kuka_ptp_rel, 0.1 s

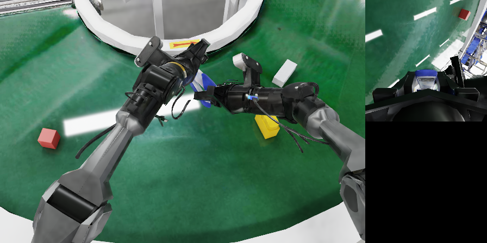R joints 6 119 -78 80 44 -47, 474 -87 112, 43 74 -52, -16 63 76, 35. L joints -35 146 -141 5 43 -75, 555 -62 130, 64 -37 -67, -35 64 -69, 59. Camera 35 6 829, 47 -4 -88, -9 -100 0

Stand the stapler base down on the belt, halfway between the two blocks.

R: GRIP(0.0)
L: PTP_REL {A1 -0.01, A2 -0.05, A3 -0.02, A4 0.15, A5 0.09, A6 -0.28}
L: GRIP(60.1)
